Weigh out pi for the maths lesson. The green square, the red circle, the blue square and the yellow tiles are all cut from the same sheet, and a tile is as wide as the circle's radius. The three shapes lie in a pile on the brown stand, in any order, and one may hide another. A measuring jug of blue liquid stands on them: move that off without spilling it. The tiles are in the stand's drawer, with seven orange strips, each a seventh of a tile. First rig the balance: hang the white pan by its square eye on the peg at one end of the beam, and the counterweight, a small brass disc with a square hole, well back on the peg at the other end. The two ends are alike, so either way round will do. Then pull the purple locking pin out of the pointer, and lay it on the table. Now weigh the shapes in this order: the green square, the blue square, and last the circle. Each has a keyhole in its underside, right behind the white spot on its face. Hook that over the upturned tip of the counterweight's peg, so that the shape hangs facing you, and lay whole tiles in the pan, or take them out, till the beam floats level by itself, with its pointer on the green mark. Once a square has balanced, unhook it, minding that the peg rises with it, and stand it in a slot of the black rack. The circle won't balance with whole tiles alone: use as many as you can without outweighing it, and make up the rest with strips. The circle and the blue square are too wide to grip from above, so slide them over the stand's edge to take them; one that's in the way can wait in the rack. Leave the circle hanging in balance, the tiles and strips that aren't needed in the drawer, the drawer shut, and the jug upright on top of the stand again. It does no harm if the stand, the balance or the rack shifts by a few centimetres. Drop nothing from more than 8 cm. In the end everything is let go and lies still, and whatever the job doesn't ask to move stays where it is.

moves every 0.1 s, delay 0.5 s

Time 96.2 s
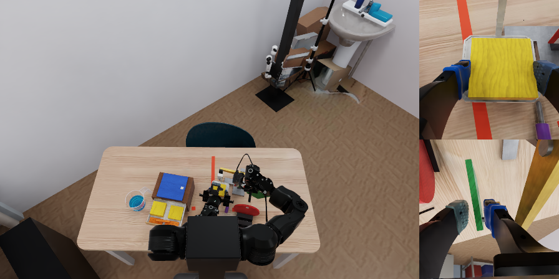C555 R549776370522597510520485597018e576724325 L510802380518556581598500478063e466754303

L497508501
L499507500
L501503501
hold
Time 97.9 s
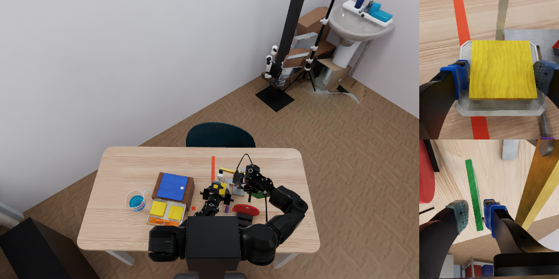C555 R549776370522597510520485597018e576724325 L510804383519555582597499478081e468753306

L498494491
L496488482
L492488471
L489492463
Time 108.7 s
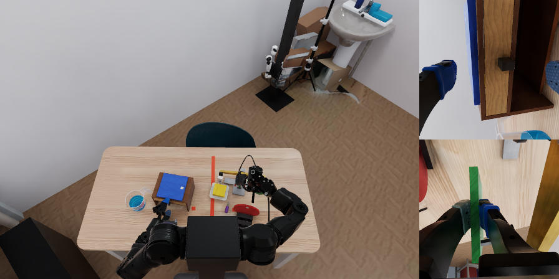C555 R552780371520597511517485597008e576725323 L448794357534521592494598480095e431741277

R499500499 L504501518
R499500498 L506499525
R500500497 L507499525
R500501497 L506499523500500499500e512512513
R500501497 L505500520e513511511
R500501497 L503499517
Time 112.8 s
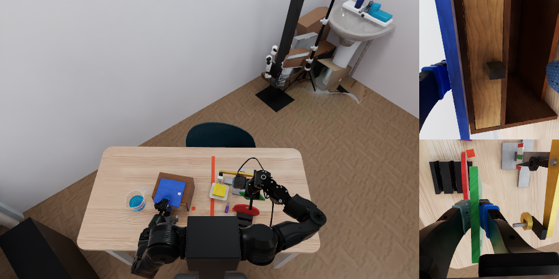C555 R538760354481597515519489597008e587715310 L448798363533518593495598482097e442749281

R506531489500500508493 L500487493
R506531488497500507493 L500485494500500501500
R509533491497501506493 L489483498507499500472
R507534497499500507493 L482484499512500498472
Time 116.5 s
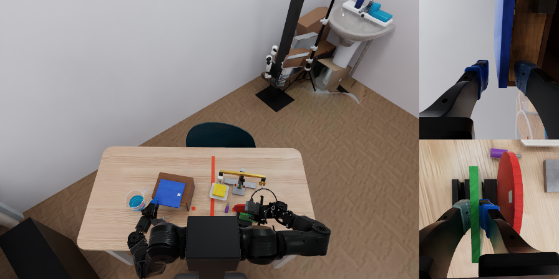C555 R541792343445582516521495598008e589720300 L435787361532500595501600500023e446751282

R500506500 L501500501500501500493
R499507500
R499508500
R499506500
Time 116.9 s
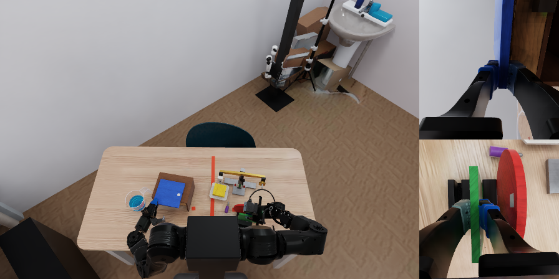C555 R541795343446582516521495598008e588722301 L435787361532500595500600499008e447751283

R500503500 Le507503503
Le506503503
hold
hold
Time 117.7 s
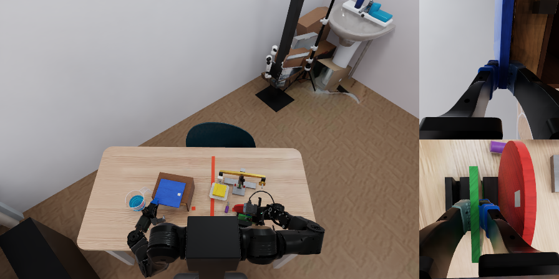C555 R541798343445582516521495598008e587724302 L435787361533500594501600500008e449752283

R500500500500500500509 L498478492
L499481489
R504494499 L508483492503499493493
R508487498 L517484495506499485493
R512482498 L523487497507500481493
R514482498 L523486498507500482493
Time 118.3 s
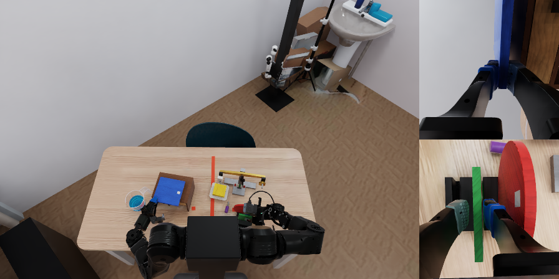C555 R541798343445582516521495598018e587723301 L435780361534500594501600500008e450752280

R514481499 L523486499507500482493
R514481500 L524485499508500481493
R500476504497504501513 L522487499507500483493
R485472506493508503513 L520489499506500485493
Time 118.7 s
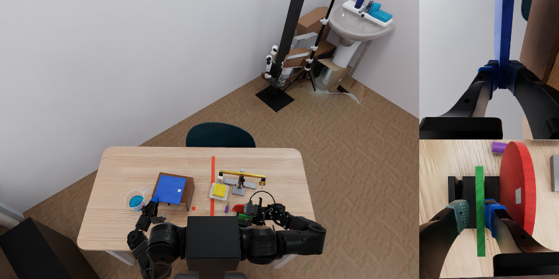C555 R543795341445582515520496598018e589720300 L440773360531485594520598509008e455752277

R478472507494507504508 L516490499505500488493e503499494
R478472507493506503500 L516490499505501488493e500498494
R477471507492507503500 L517490498505502488493
R477472508494506504500 L514491497504500489493
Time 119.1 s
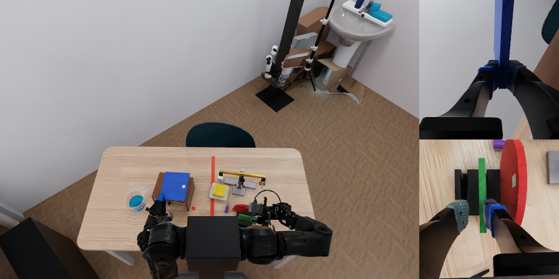C555 R546789341445583514524499597023e590716298 L448769360525471592540590517008e461753277

R476473509494507504500 L510495498503500494493
R474473511492508504500 L504499498e492498496
R475474511494506505500 Le487498495
R474475513495506505500 L501502498
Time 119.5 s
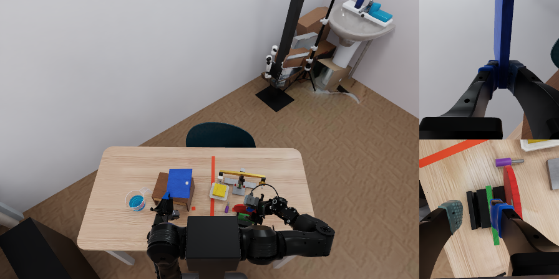C555 R536778342443582509536515592031e590715299 L454764360518458589557578525008e464753276

R473474514492507505500 L500502498
R474476513494505505500 L500501498
R474476516494506505500
R472476517492507505500 Le492498497
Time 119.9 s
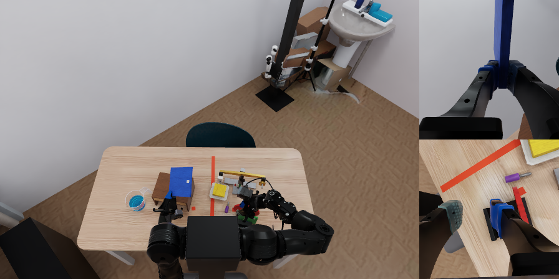C555 R528770344440580506544527585031e589717302 L456762360516455588560575528008e465753276

R474478516494505505500 Le491499498
R472479516493506507500
R470482515489507507500
R471482515491506507500
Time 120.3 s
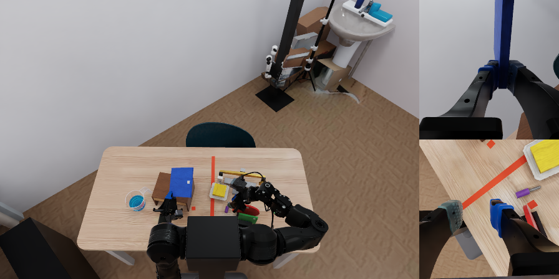C555 R517761349437578502553541574031e585723309 L456763360516456588560575527008e462753275

R471481515492505507500
R471478518491507507500e468514524
R473479517493506506500e469513521
R472478517493506507500
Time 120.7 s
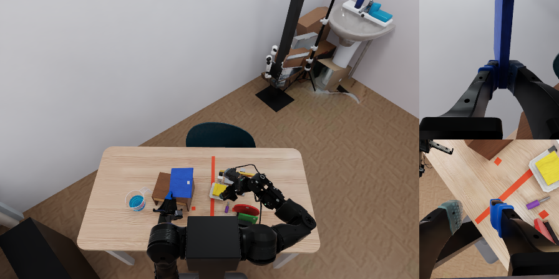C555 R509755355434575501558550564031e578730315 L456763360517456588560576527008e461752274

R473479517491506506500
R475480516493505505500
R484485509497502503500e475505511
R487488507497502503500e476506507
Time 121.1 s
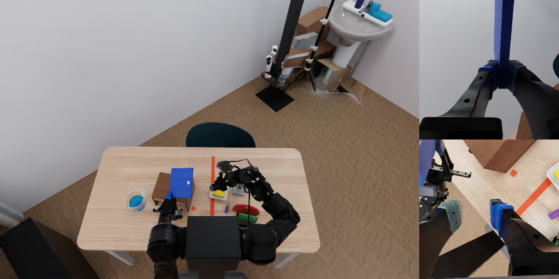C555 R499749361429571497560562550031e568736323 L456763360517456588560576527008e461752274

R485488508495503505500
R486491506495503503500
R490491506497502502500
R492491505498501502500
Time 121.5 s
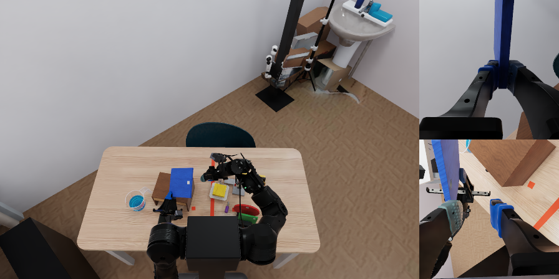C555 R491743367426567497561569538031e557737329 L456763360517456588560576527008e461752274

R493493505498502501500e487501504
R494493505499502501500e487501503
R493492503498501503500
R494494503498501502500
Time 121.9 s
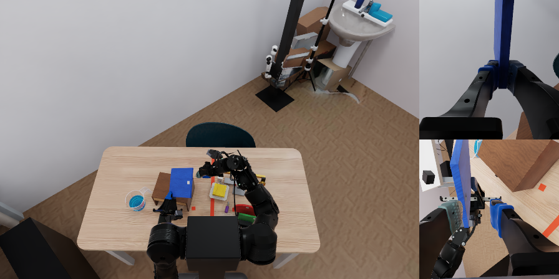C555 R487741369423564495560574531031e551738331 L456763360517456588560576527008e461752274

R496495503
R498495502 Le495499499
R500496502 Le495499499
R500497501
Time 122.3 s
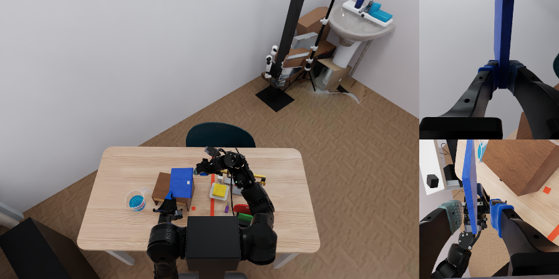C555 R484739371422563495560576527031e548738332 L456763360517456588560576527008e461752274

R500498501
R500498501
R501498501
R500498501
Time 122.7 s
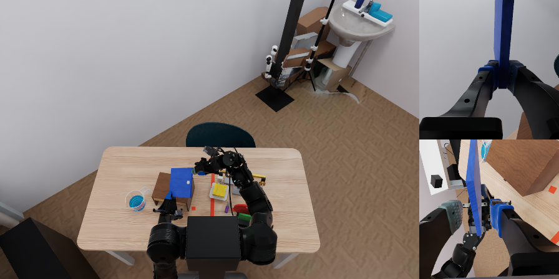C555 R483739371422563495559576526031e547738333 L456763360517456588560576527008e460752274

hold
hold
hold
hold
R496504499
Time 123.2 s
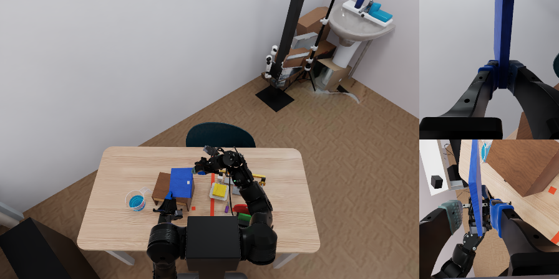C555 R483738371422562496559576526031e547738333 L456763360517456588560576527008e460752274

R491508498501499499500
R488510497
R489510496
R491509497
R494507498
R495507498
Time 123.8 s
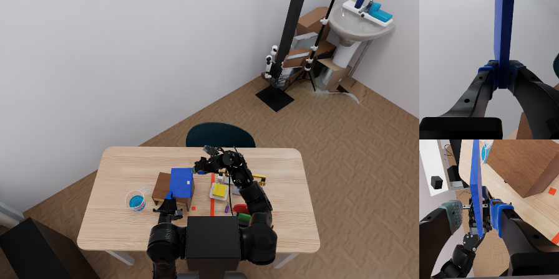C555 R482738372422563497560576527031e546738333 L456763360517456588560576527008e460752274

R494507498
R493508498
R493508497
R495506498
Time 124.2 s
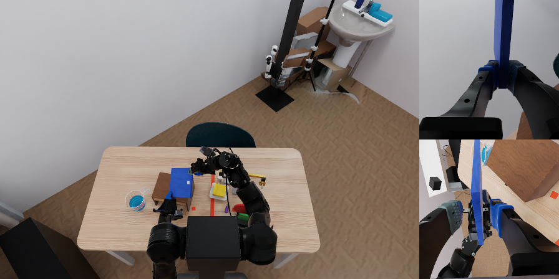C555 R479740371422563496560575528031e544738333 L456763360517456588560576527008e460752274

R497504498
R498503498
R499503498499500500469
R499503498499500500469
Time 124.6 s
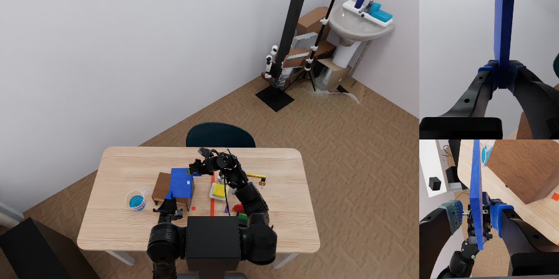C555 R477742371422563497560575528031e543739333 L456763360517456588560576527008e460752274

R500502499500500500482
R500501499500500500492
R500502500500500500492
R500502500500500500492
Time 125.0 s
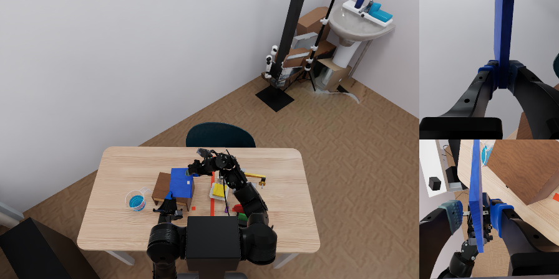C555 R476743371422563496560576527018e543739332 L456763360517456588560576527008e460752274

hold
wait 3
L500500500500500500517
L500500500500500500517
L500500500500500499513
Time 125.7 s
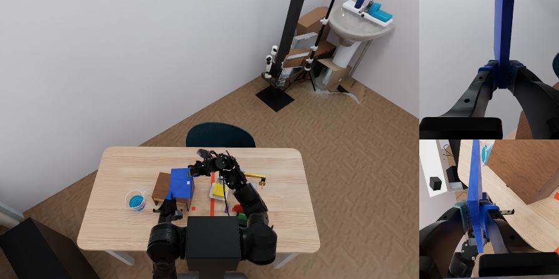C555 R476743371422562496559576527008e543740332 L456763360517456588560576526008e460752274

R500497500
R500497500
R500498500
hold
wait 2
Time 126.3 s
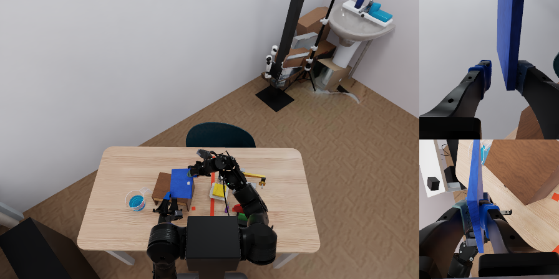C555 R476744371423563496560575528008e543740332 L456763360516456588560576527024e460752274

L495507491
L489514483500500501500
L483520479
L481521477
L487519486492498496509
L493516497486498491509
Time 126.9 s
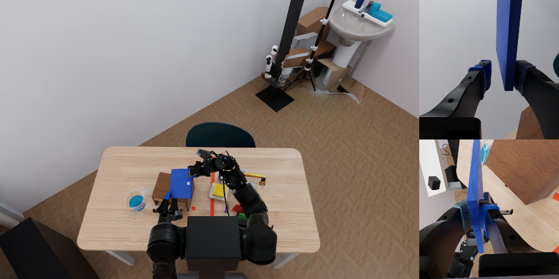C555 R476744370422563496560575528008e543740332 L456764358517454587561575527024e459752274

R510502498501497493493 L498512500485499489505
R520503496502494485493 L500513499484500489500
R527502499505494482493 L499513499484500489500
R528500501506495482492 L500513499484500489500
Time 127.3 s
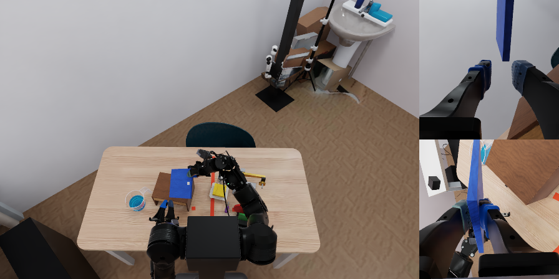C555 R476744370422563496560575528008e543739332 L450771352514460590563574523030e458751272

R528501500506494481493 L499513499484500489500e491492488
R527501500506494481493 L499513498485499489500e490492489
R527501500505494482493e521473510 L499513498484500489500
R528500500505494482492e523468510 L499513499484500489500
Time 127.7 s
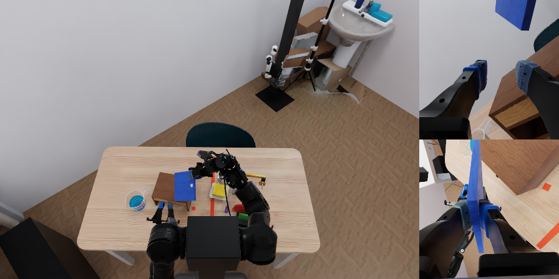C555 R483746368435576491569563534008e546736335 L449776353508478597575566509032e458749268

R536500502507492482492 L499511499485500489500
R541499503507490484492 L499512499485500489500
R529498503505494490493 L498507499491500494500
R530498503504495491493 L498506499492500495500
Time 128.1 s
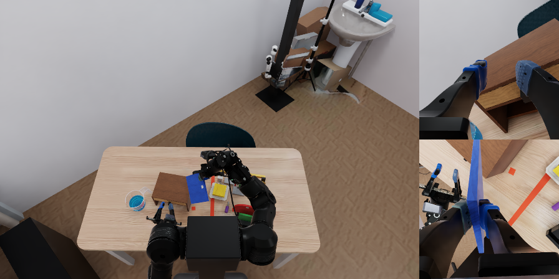C555 R492747366456589489578544544008e553728338 L449781353504498600586552497032e456747264

R535499500504491490493 L498509499488500492500
R532499502504493491492 L497507499490499493500
R533498502505493491492 L496507500491499494500
R537498500504490489493 L498510499488499492500
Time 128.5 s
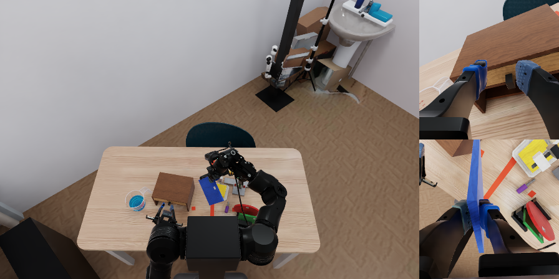C555 R503748367473596492579527554008e560720339 L449784353505512599591540491032e455746263

R532498501504493491492 L497506500490499494500
R533498503505493491492 L497505501491500493500
R537500501504490489492 L497508501489500491500
R531500500503493491492 L496506501491499494500
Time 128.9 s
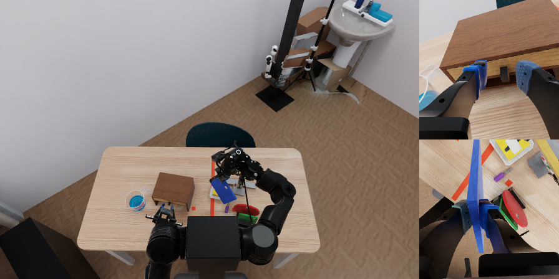C555 R514748366484599493574516565008e566714337 L449788353507526596595527486032e454745262

R529504500504492491493 L497505504491499493500
R532510498505488488492 L498508503487500490500
R533519495501486488493 L496504504493500495500
R528525493497485490492 L496498504
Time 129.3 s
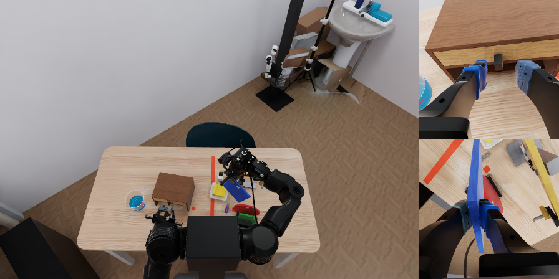C555 R527749366498600496565504576008e572709334 L449793352511540591598511483032e453745263

R522532491495486490492 L498498502
R517535490495486491492e500523494 L498499501
R510527492496490494493e499523495 L498500501
R506525491496493496492
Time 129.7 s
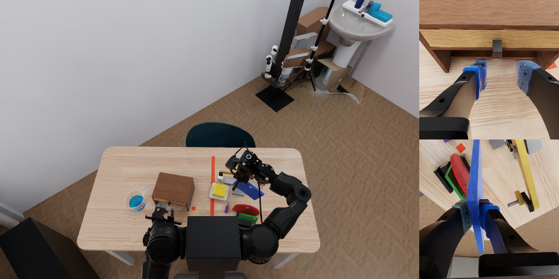C555 R538752366513599502552492585008e576709331 L449795353515551585599499483032e452746264

R507523494497492495492
R506521495497492495492
R506518495497494496492e497516496
R504513497498495497492e497516496
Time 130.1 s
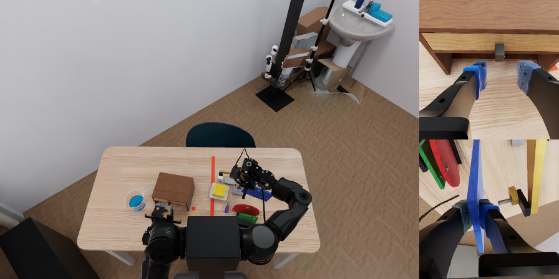C555 R545764363525597501533491594008e577714328 L449795353515550585599499483032e452746265

R502509500499497498493
R502506504
R502503508
R503502508500498499492 Le495498499
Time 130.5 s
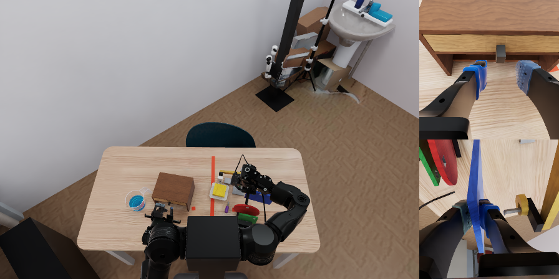C555 R548770362530595501524492597008e577718327 L448795354515550585599499483032e452746265

R502502509 Le495498499
R502502509 L502500498
R501501506 L501500498
R501500503 L501500499
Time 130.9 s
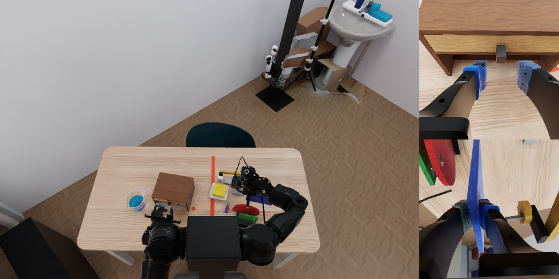C555 R549773363532595500522493597008e576721327 L448795354515550585599499483032e451746265

R501500502
R501500502
hold
hold
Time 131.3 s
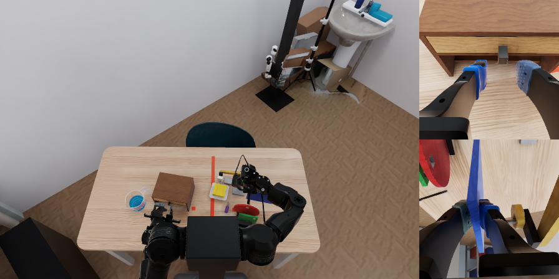C555 R549774365532595499521494598008e575721328 L448794354515550585599500483032e451746265

hold
hold
hold
hold
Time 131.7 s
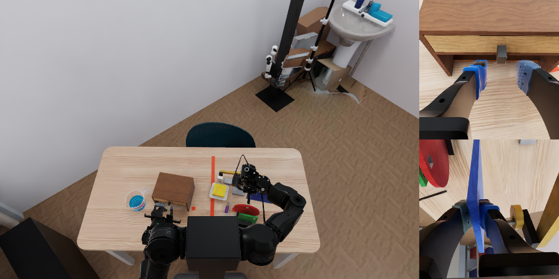C555 R550774365532595500521493598008e575721328 L448795354515550585599499483032e451746265

R499499501 L502503505
R499499502 L504505510
R499498502 L505506514
R500497503500500501492 L505505517
R500497503500500502492 L504503512
R499497503 L503500507
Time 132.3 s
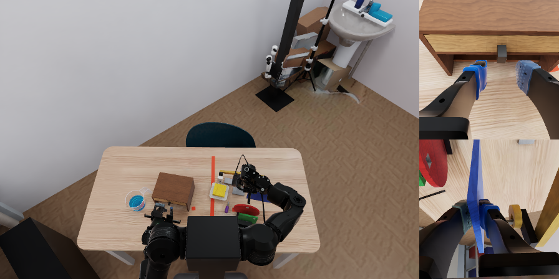C555 R549774365532595500520493598008e575721328 L449795354515551585599499483032e450747266

R500498504 L501500503500499499468
R501498505 L501501502499500499468
R500498505 L500500501500500499482
R500498505 L501500501500500499491
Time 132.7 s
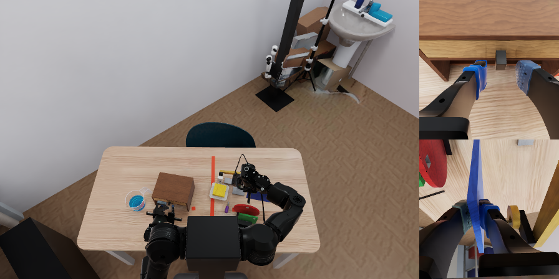C555 R549774366532595500520493598008e574721328 L450797358515550585598500483032e451748269

R500498505 L501500501500500500491
R500498505 L501500500500500500491
R499498504 L499499494
R499499503 L497499488
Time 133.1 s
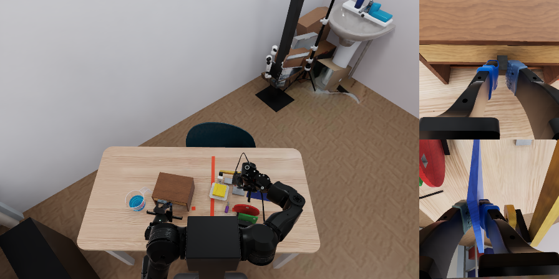C555 R550774367532595500520494598008e574721329 L449797358514550585599500484010e451748269

R500499503 L494500474
R500499503 L492500464
R500498503 L494500472
R500498503 L494500472
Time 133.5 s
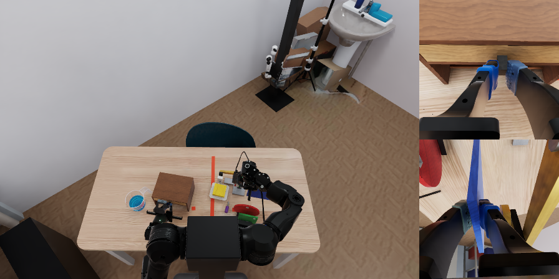C555 R550773368532595500520494598008e573721329 L449797358514550585599500484010e451748268

R500498503 L493500468
R500499502 L494501471
R499499502 L494501474
R499499502 L494501476
